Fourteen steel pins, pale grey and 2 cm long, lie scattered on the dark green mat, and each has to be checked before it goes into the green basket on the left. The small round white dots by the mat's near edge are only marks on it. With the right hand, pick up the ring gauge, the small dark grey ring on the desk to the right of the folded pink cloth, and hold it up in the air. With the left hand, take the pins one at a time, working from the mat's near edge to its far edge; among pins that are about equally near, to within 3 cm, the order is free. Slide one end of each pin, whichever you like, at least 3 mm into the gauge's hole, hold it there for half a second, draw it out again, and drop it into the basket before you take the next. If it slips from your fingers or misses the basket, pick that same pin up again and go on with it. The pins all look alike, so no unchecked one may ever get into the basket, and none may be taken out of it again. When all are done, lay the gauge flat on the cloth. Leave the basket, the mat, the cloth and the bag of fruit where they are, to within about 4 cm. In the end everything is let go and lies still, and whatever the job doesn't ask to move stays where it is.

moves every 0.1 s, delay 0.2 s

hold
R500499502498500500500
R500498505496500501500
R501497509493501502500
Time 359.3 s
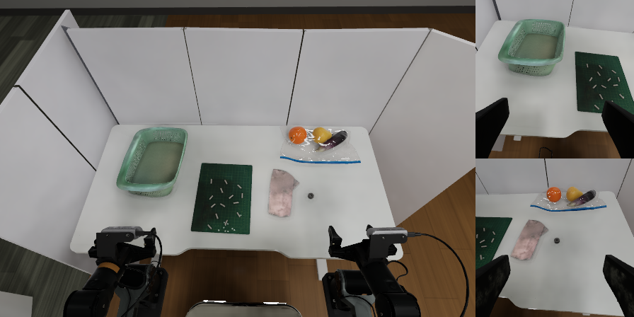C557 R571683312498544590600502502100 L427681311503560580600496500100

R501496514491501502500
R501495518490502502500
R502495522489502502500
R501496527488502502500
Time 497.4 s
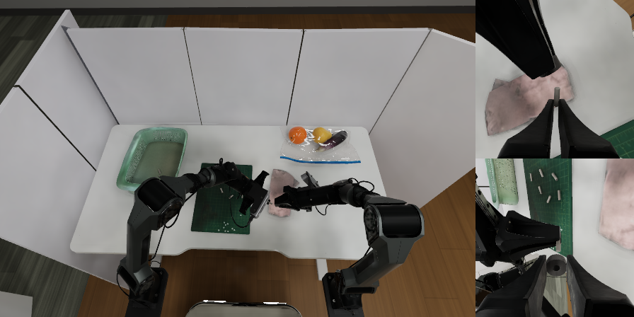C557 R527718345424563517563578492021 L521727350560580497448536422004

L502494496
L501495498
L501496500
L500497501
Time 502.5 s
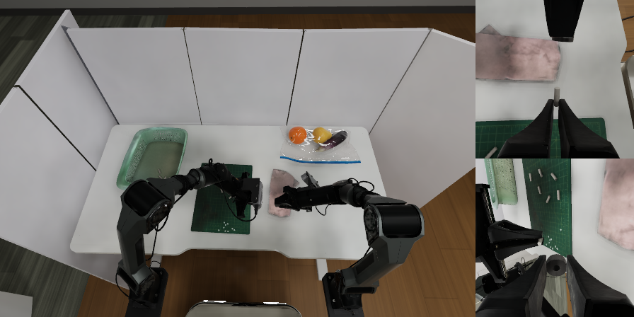C557 R527718345424563517563577492021 L510725348553584497490502401005

L454498513497488510500
L454498513496487510500
L454498512496487510500
L454498512496488510500
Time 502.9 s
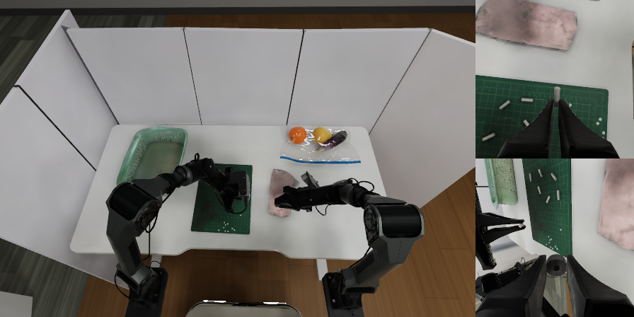C557 R527718345424563517563577492021 L495723353544590502505500400005

L453498512496488510500
L453498512497488510500
L453498512497487510500
L453498512497487510500
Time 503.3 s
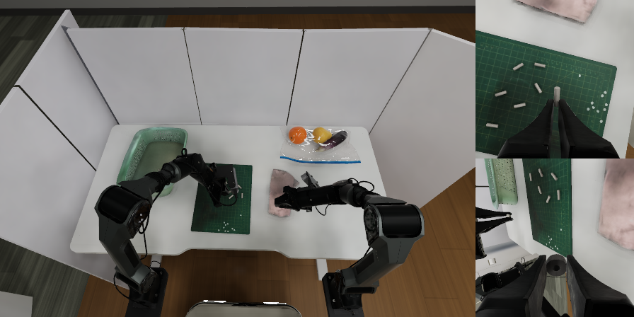C557 R527718345424563517563577492021 L483722356536593504516498401005

L453498512496487510500
L453498513496488510500
L454496515497488509500
L454495516498488509500
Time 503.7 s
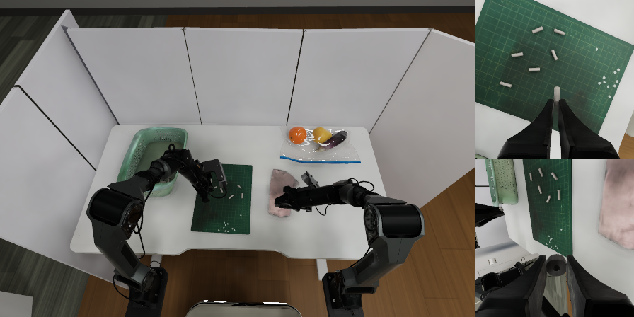C557 R527718345424563517563577492021 L469721359526597504529496404005

L454495516498487510500
L454495515498487510500
L453496515498487510500
L452497515498487510500
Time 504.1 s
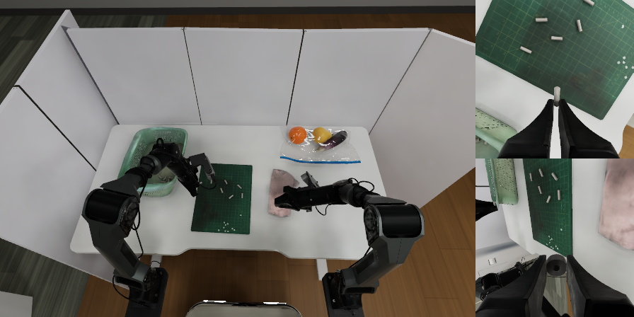C557 R527718345424563517563578493021 L454720364515599504543497410005

L452499515497487510500
L452502514497487510500
L452503513496488510500
L452503513496488510500
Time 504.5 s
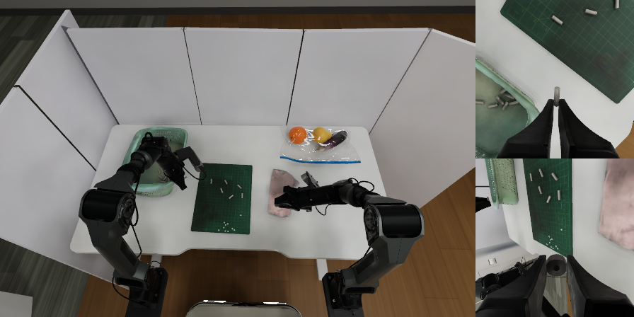C557 R527718345424563517563578493021 L442718368506600504553500415005

L452503513497490508500
L452503513498493505500
L458503511499496503500
L464503510
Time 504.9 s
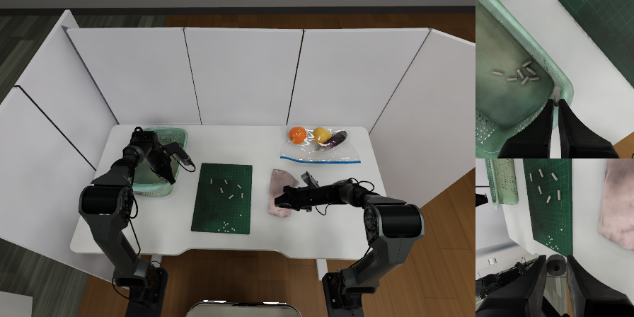C557 R527718345424563517563578493021 L428718372497600501563503422005

L477503506
L486503504
L499498501499501502516
L508493500500500502516
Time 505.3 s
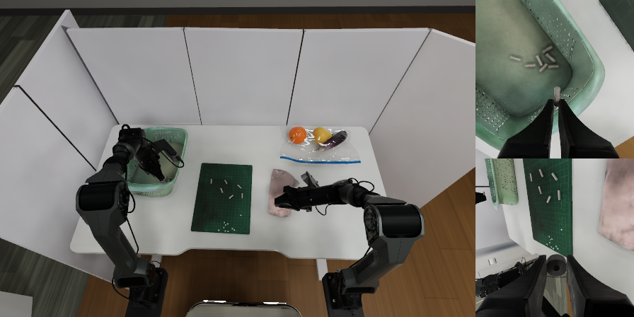C557 R527718345424563517563578493021 L419718374497600501565503424005

L519486498501500502510
L528479498503500501500
L519484498
L508492500
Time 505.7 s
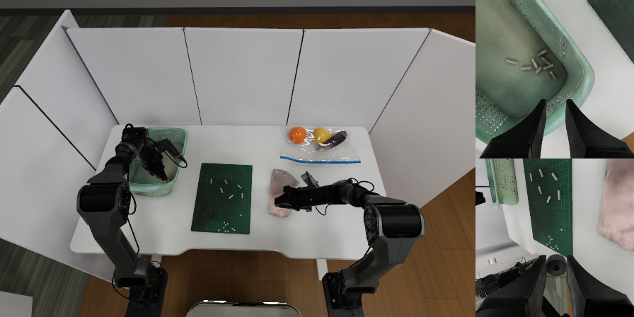C557 R527718345424563517563578493021 L425715373496600502564504423020

L499498501
L497500501
L497500501
L497500501
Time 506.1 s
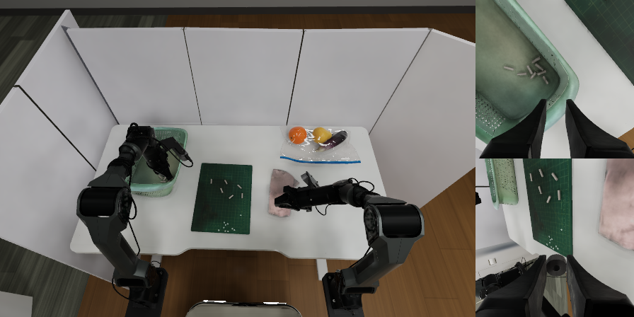C557 R527718345424563517563578492021 L428713373497600504563505423020

L497500501
L497500501
L498500502
L499499502
